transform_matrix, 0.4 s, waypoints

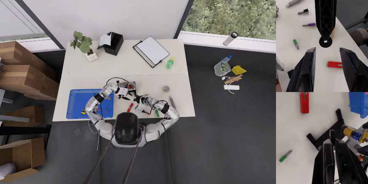R 239 -32 149, 23 55 -80, 27 75 60, 5. L 253 12 168, -26 -75 -61, -94 34 -2, 32. Camera 19 -43 1053, 30 0 -95, 3 -100 1
right matrix: -0.934 0.271 0.233 0.239 0.356 0.754 0.552 -0.032 -0.026 0.599 -0.801 0.149; gripper: 0.005
left matrix: -0.226 -0.939 -0.259 0.253 -0.562 0.343 -0.753 0.012 0.796 -0.024 -0.605 0.168; gripper: 0.032

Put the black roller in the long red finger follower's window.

right gripper: 0.000
left matrix: -0.337 -0.899 -0.280 0.247 -0.563 0.430 -0.706 0.023 0.755 -0.080 -0.651 0.168; gripper: 0.046
